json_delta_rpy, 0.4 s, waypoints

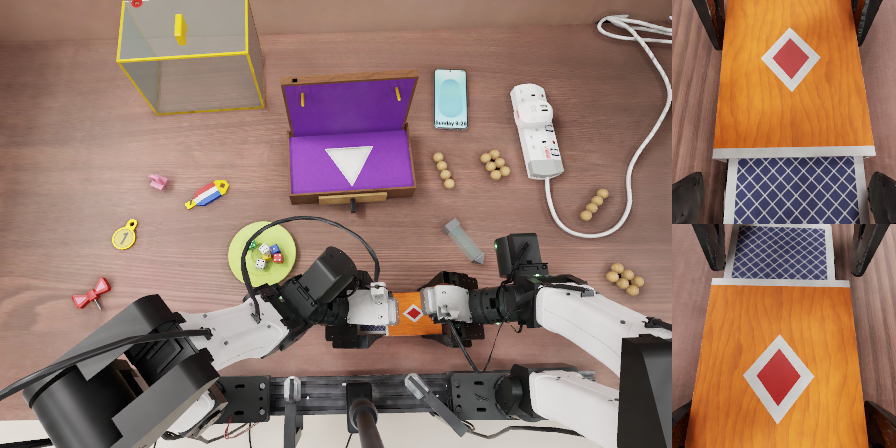R 137 -125 19, -1 71 -70, 100 1 0, 74. L 139 -31 23, 0 -68 -73, -100 1 -1, 79. Camera 63 33 785, 30 0 -95, -1 -100 -1

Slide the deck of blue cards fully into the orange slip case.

{"right": {"grip": 0.70}, "left": {"position": {"x": -3.0, "y": 40.5, "z": -2.7}, "rotation": {"roll": -1.4, "pitch": -0.1, "yaw": 0.8}, "grip": 0.83}}
